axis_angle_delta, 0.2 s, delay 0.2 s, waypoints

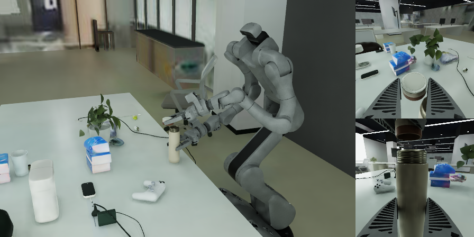R 429 -78 98, 93 31 -20, 32 -95 0, 72. L 465 -56 269, 75 -51 -43, -56 -83 0, 69. Camera 1026 1622 924, -32 -88 -34, -94 34 0

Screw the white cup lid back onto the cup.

right position: 0.0 0.0 0.0; gripper: 3.1
left position: -2.5 -1.2 -0.7; rotation: 0.15 0.10 0.98 3.4; gripper: 2.8
